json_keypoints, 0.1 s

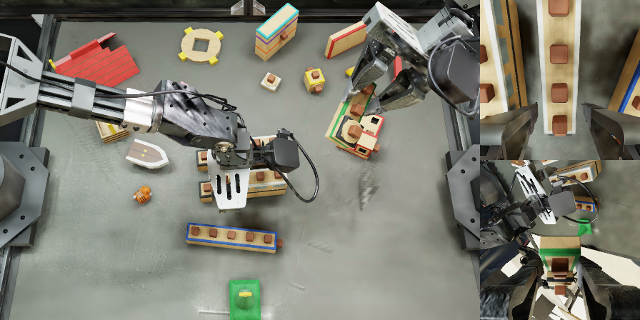R 37 -141 307, -35 59 -73, -28 -81 -52, 31. L 15 41 49, 0 -1 -100, -99 -11 0, 47. Camera -267 12 839, 38 0 -92, 1 -100 0
{"right": {"points": [78.5, -211.7, 394.9, 43.9, -120.4, 320.5, 29.8, -161.9, 293.9]}, "left": {"points": [14.3, 41.4, 169.4, -18.4, 37.0, 49.2, 48.2, 44.3, 49.5]}}

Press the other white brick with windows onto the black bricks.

{"right": {"points": [78.5, -211.6, 394.9, 39.6, -133.1, 312.3, 34.1, -149.3, 301.9]}, "left": {"points": [14.4, 40.9, 170.8, -18.8, 37.2, 50.7, 48.7, 44.7, 51.0]}}
